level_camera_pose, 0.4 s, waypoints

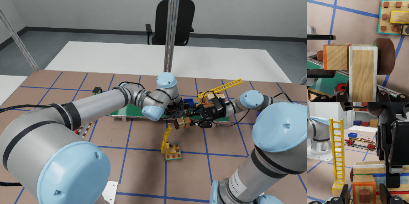R 203 686 494, -94 31 -16, -19 -8 98, 48. L 148 692 533, 30 94 15, -93 32 -17, 32. Camera 897, 1 74 67, 100 -1 0
R551671374406531484481492598048 L537673383530594515407532483032

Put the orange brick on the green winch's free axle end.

R555670374406531484481492598047 L537673383530594515407532483000
